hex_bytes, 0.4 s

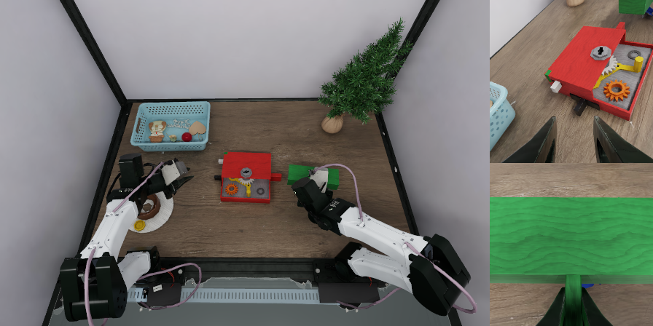R 210 855 419, 13 66 74, 99 -3 -15, 10. L -201 782 441, 74 43 52, 46 23 -86, 26. Camera 952, -2 85 52, 100 2 0

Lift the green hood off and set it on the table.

824A4D89A7DD7FE824FFF84B8148537D087586EB50
